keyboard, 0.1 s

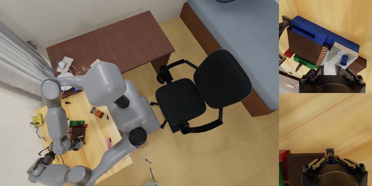R -462 1164 -51, 0 100 1, 1 1 -100, 12. L -609 1153 -6, 5 70 71, -89 35 -28, 27. Camera 1188, 0 95 31, 100 0 0

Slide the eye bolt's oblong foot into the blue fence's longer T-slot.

R> a2 x12
